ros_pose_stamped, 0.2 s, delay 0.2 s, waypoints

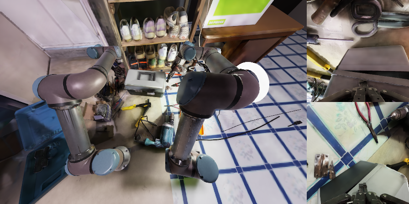R 630 -92 157, -34 41 -85, -75 43 51, 0. L 664 315 150, -38 -61 -70, 92 -35 -19, 0. Camera 77 -3 770, 47 5 -88, 5 -100 -3
right_pose: {position: {x: 0.6299, y: -0.0921, z: 0.1573}, orientation: {x: 0.460, y: -0.843, z: -0.273, w: 0.051}}
right_gripper: {position: 0.0000}
left_pose: {position: {x: 0.6641, y: 0.3154, z: 0.1501}, orientation: {x: 0.738, y: 0.552, z: -0.360, w: 0.141}}
left_gripper: {position: 0.0001}

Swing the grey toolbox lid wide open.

right_pose: {position: {x: 0.6308, y: -0.0880, z: 0.1552}, orientation: {x: 0.459, y: -0.844, z: -0.273, w: 0.054}}
right_gripper: {position: 0.0004}
left_pose: {position: {x: 0.6642, y: 0.3114, z: 0.1493}, orientation: {x: 0.738, y: 0.552, z: -0.361, w: 0.139}}
